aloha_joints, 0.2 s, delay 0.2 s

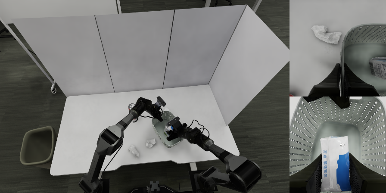R joints 28 74 -37 10 22 -16, 268 -147 152, 48 35 -81, 58 -81 -1, 36. L joints -40 129 -118 -17 61 28, 378 -92 144, 9 -43 -90, -89 -45 12, 2. Camera -107 19 1074, 57 -2 -82, -7 -100 -2
[-0.700, 2.252, -2.055, -0.292, 1.062, 0.480, 0.02, 0.488, 1.293, -0.640, 0.168, 0.387, -0.281, 0.36]

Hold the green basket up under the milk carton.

[-0.695, 2.241, -2.046, -0.306, 1.056, 0.487, 0.00, 0.495, 1.294, -0.631, 0.146, 0.393, -0.260, 0.62]
